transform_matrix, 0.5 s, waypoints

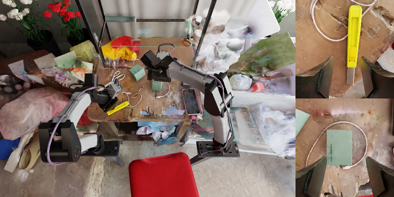R 371 -13 118, 62 -10 -78, -15 -99 1, 74. L 230 262 64, 32 -44 -84, -84 -55 -3, 49. Camera -164 37 855, 48 2 -88, 1 -100 -2
right matrix: 0.769 -0.147 0.622 0.371 -0.105 -0.989 -0.103 -0.013 0.631 0.014 -0.776 0.118; gripper: 0.074
left matrix: 0.444 -0.836 0.322 0.230 -0.710 -0.547 -0.443 0.262 0.547 -0.032 -0.837 0.064; gripper: 0.049

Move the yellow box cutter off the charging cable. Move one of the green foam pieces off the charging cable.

right matrix: 0.743 -0.169 0.648 0.377 -0.120 -0.985 -0.120 -0.005 0.659 0.011 -0.752 0.118; gripper: 0.073
left matrix: 0.451 -0.833 0.321 0.230 -0.711 -0.553 -0.435 0.263 0.540 -0.032 -0.841 0.064; gripper: 0.050
